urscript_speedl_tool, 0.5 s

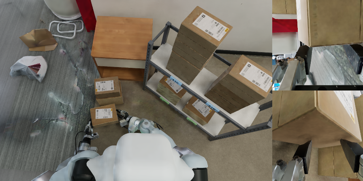R -133 1433 336, -74 46 49, -13 -81 57, 47. L -328 1429 268, 9 31 95, 6 95 -31, 47. Camera 1519, 1 94 34, 100 -1 0

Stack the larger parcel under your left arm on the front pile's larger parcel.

speedl(in_tool([-0.040, 0.014, -0.106, -0.05, -0.20, 0.06]), a=5) # right
rq_move(136) # right
speedl(in_tool([0.099, -0.038, 0.006, -0.01, 0.22, 0.04]), a=5) # left
rq_move(139) # left
